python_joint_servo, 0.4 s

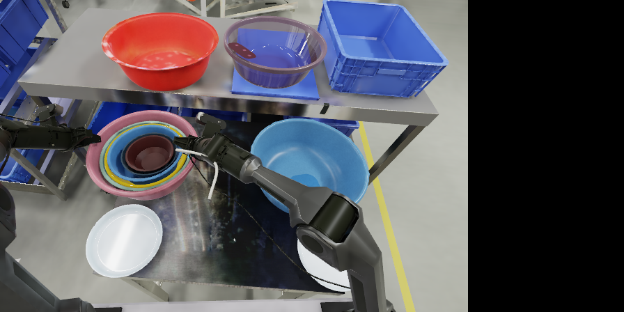R joints 47 124 -107 -23 39 70, 438 85 127, 60 31 -74, 5 91 42, 35. L joints 29 112 -85 -48 56 50, 460 404 129, 56 -37 -74, 7 91 -41, 34. Camera -14 8 701, 60 -4 -80, -1 -100 4
right.servo_j([0.812, 2.169, -1.872, -0.395, 0.676, 1.225])
right.gripper.move(0.035)
left.servo_j([0.507, 1.963, -1.482, -0.844, 0.975, 0.873])
left.gripper.move(0.034)

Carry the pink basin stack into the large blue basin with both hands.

right.servo_j([0.823, 2.182, -1.856, -0.402, 0.644, 1.241])
right.gripper.move(0.034)
left.servo_j([0.499, 1.979, -1.453, -0.868, 0.965, 0.906])
